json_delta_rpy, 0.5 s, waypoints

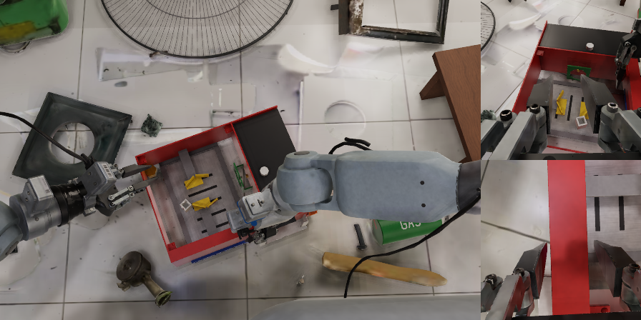R 289 52 74, -11 34 -93, 93 36 2, 45. L 366 227 260, 43 -74 -51, -86 -51 2, 26. Camera 105 62 1183, 30 -1 -96, -2 -100 0

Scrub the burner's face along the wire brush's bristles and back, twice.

{"right": {"position": {"x": -0.3, "y": -8.9, "z": 6.9}, "rotation": {"roll": -0.7, "pitch": 0.4, "yaw": -0.2}}, "left": {"position": {"x": -7.8, "y": 4.0, "z": -7.1}, "rotation": {"roll": -1.9, "pitch": 0.8, "yaw": 1.8}, "grip": 0.64}}
